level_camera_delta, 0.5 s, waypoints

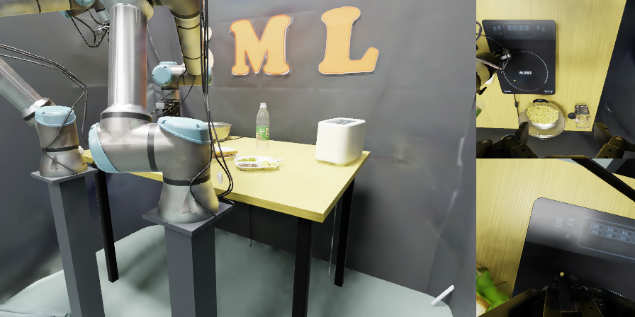R -286 231 1211, 0 100 0, -95 0 32, 15. L -479 -113 1331, 28 87 40, -84 3 53, 88. Camera 311, 0 25 97, 100 0 0

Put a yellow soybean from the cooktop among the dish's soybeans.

R499512493500500500499
